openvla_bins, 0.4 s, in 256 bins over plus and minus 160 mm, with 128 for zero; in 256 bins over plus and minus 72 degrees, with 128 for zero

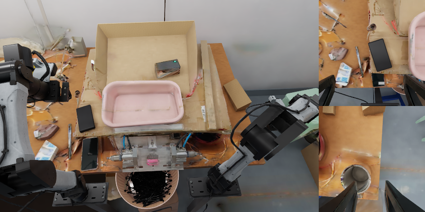R 472 82 862, -9 25 97, 99 -7 11, 41. L -374 -35 703, -3 16 99, 100 -4 4, 98. Camera 910, 0 -57 -82

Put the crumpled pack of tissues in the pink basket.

128 129 130 128 129 128 104 128 128 128 128 128 128 255
